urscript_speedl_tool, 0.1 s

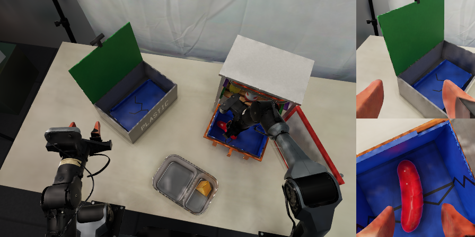R 205 862 380, -19 96 22, 74 0 67, 49. L -260 657 284, -2 38 92, 100 2 2, 59. Camera 970, 0 90 43, 100 0 0

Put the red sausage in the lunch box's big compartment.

speedl(in_tool([-0.004, 0.002, 0.053, 0.00, 0.00, 0.00]), a=5) # right
rq_move(129) # right
speedl(in_tool([0.000, 0.000, 0.000, 0.00, 0.00, 0.00]), a=5) # left
rq_move(103) # left
